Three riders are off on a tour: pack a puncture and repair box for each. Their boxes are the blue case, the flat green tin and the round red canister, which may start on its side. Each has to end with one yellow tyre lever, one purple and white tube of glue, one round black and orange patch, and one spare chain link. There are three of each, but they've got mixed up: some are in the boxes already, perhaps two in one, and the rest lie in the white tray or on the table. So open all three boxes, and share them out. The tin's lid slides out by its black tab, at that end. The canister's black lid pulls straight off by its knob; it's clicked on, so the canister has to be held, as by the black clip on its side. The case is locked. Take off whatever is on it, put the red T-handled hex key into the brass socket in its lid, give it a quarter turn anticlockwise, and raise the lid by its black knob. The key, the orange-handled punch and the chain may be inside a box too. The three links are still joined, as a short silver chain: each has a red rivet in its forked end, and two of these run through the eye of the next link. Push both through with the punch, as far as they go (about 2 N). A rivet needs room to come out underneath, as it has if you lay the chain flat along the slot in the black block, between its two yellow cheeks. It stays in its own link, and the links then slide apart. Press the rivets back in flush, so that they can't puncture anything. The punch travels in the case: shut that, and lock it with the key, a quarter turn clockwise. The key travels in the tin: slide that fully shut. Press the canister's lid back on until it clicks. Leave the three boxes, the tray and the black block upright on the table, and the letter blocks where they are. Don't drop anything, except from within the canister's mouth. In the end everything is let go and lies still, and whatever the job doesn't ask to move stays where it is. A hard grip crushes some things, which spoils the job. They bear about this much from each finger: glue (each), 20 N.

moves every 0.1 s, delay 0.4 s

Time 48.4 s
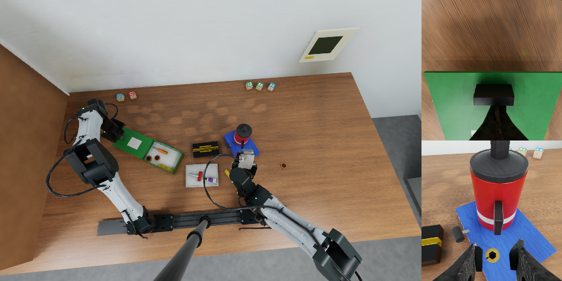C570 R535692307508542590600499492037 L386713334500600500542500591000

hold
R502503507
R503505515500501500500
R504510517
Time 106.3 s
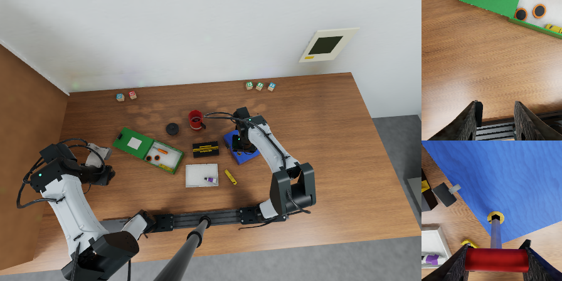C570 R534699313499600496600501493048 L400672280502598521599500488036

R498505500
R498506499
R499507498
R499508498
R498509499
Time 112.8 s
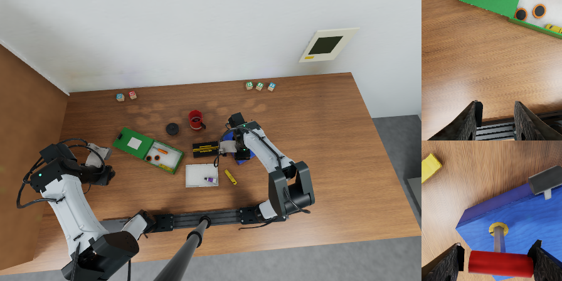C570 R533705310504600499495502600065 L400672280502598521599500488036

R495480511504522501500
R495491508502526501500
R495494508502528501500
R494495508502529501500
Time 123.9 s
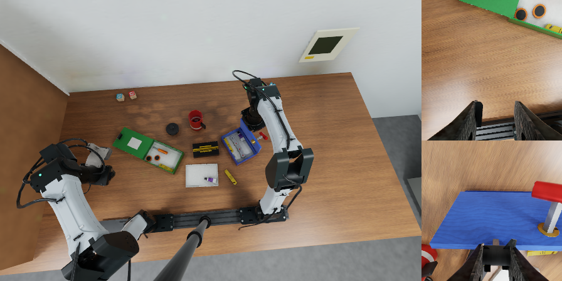C570 R545684335502600500547499412024 L400672280502598521599500488036

R521505515
R518508513
R517509513
R517510512
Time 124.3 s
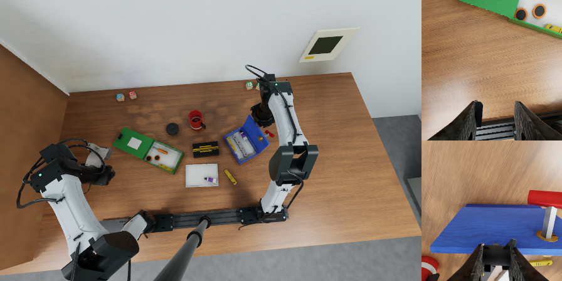C570 R557685340501600500547499412024 L400672280502598521599500488036

R516511511
R513511510
R511511509
R509510508
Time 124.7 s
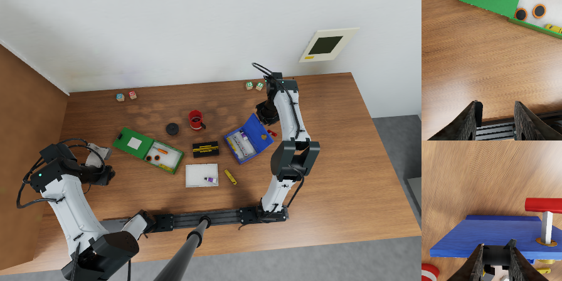C570 R562687343501600499548499412024 L400672280502598521599500488036

R508510508
R508511508
R508512508
R508512508
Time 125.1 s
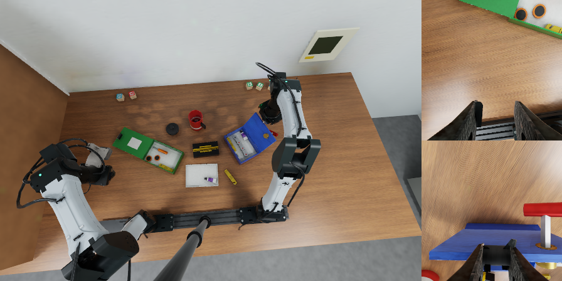C570 R565689344501600499548499412024 L400672280502598521599500488036

R506510507
R504509506
R502507505
R502507505
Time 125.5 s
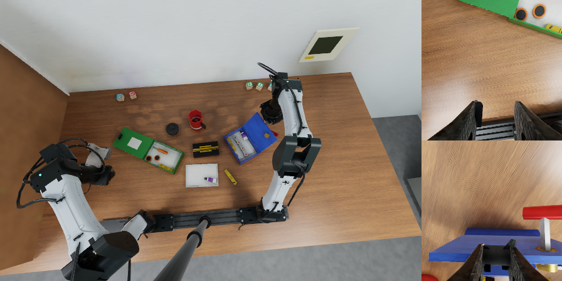C570 R567690345501600500548499412024 L400672280502598521599500488036

R502507505
R502507505
R501506504
R499504502
R497502501
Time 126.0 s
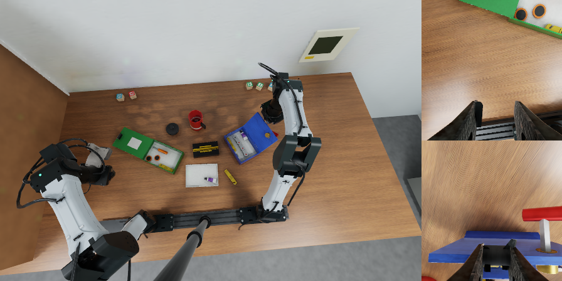C570 R568691346501600500548499413024 L400672280502598521599500488036

R497501500
R497501500
R497501500
R497501500
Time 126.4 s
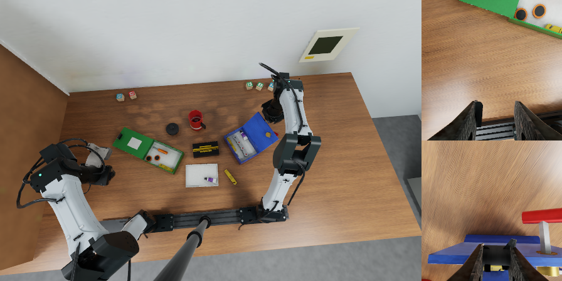C570 R569692347501600500549499413024 L400672280502598521599500488036

R498501500
R498501500
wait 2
R499501500500501500518
R499501500500501500518
R500500499500501500510
R502499499
R502499499
hold
R501488500
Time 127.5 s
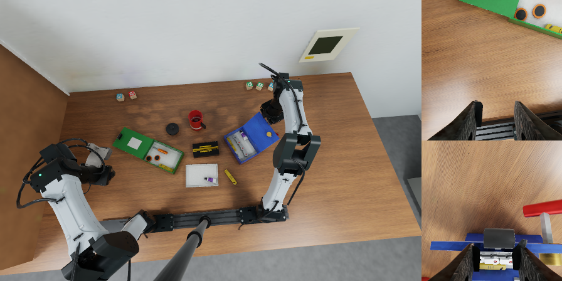C570 R568693347499600499549500413041 L400672280502598521599500488036

R500477501
R498466502503497498500
R496463502507494498500
R491478496505486498500
R486486491504478497500
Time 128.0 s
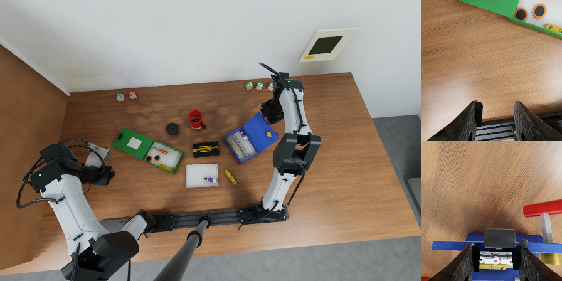C570 R568690347499600499548499412041 L400672280502598521599500488036

R483491486503473497500
R483496485502471497500
R484500484501470497500
R484501484500470497500
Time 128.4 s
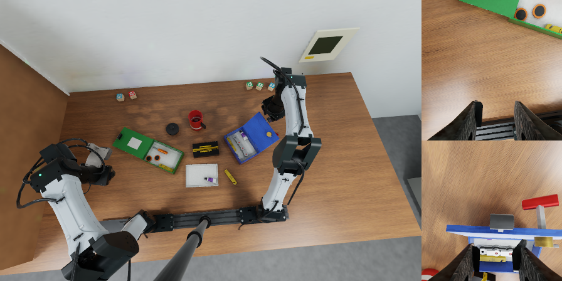C570 R566686347500600502555502416041 L400672280502598521599500488036

R484500484501470497500
R485499484501470497500
R485499483501469497500
R485499484501469497500
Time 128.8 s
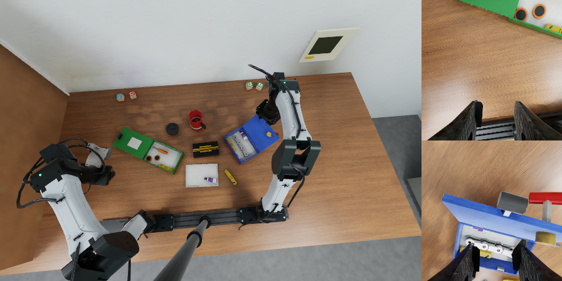C570 R560689343500600501575501433041 L400672280502598521599500488036

R485500484501469498500
R485501484501469498500
R485501484502469498500
R485501485502469498500
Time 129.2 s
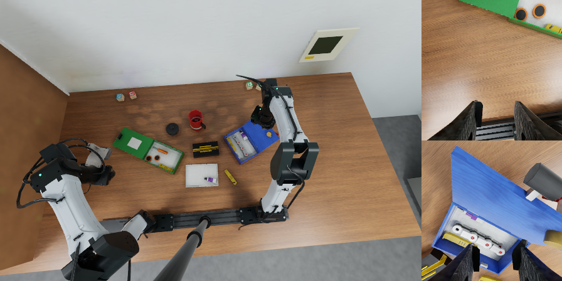C570 R555692339500600500590501456041 L400672280502598521599500488036

R485501485502470498495
R485501485501470498495
R485502484501470498500
R485502484501469498500
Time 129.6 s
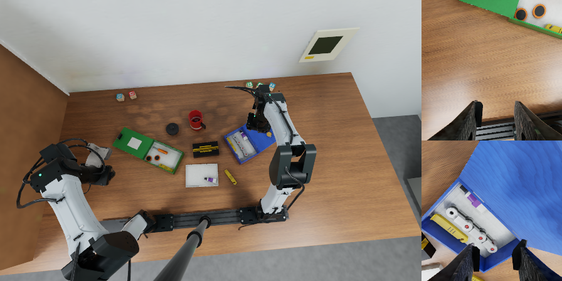C570 R550696335499600500598500483041 L400672280502598521599500488036

R485502484501469498500
R485502485502469498500
R487507487502472499500
R490510488502476499500
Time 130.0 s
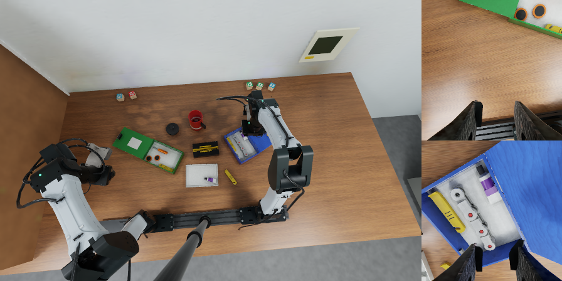C570 R544700330500600499600501510037 L400672280502598521599500488036

R493510489501480499500
R495504491501486499500
R497503494501490499500
R499503496501494499500
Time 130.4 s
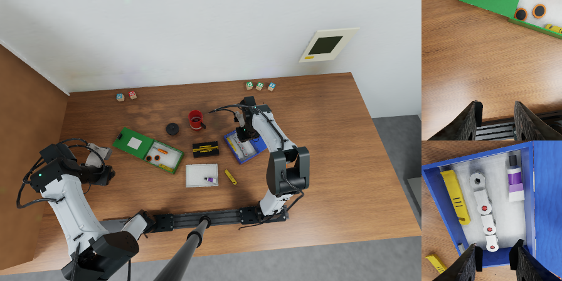C570 R539704327499600499594501535037 L400672280502598521599500488036

R500505496501495499500
R500506495501496499500
R500507494500496499500
R500507494499497499500
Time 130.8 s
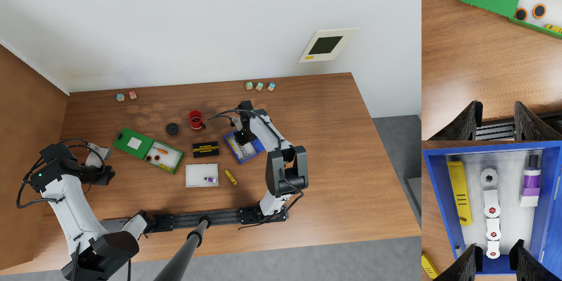C570 R538707326499600499590501543037 L400672280502598521599500488036

R500507495499497499500
R500506495499497499500
R500506494499497499500
R500505494498497499500
